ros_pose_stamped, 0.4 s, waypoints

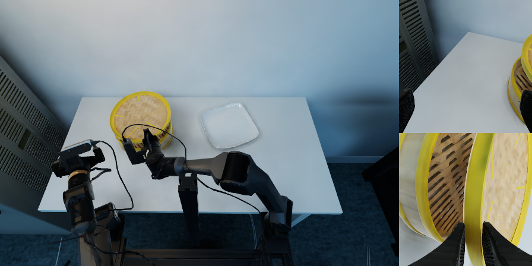R 295 168 146, 79 31 -53, 49 21 85, 16. L 193 384 229, 82 41 -39, 43 -90 -6, 99. Camera -194 -36 920, 55 1 -83, -1 -100 -1
right_pose: {position: {x: 0.2952, y: 0.1676, z: 0.1458}, orientation: {x: 0.489, y: 0.725, z: 0.398, w: 0.278}}
right_gripper: {position: 0.0163}
left_pose: {position: {x: 0.1926, y: 0.3845, z: 0.2287}, orientation: {x: -0.816, y: -0.166, z: -0.534, w: 0.146}}
left_gripper: {position: 0.0994}

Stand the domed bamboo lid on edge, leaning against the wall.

right_pose: {position: {x: 0.3161, y: 0.1148, z: 0.2119}, orientation: {x: 0.569, y: 0.630, z: 0.435, w: 0.299}}
right_gripper: {position: 0.0000}
left_pose: {position: {x: 0.1926, y: 0.3844, z: 0.2286}, orientation: {x: -0.816, y: -0.166, z: -0.534, w: 0.146}}
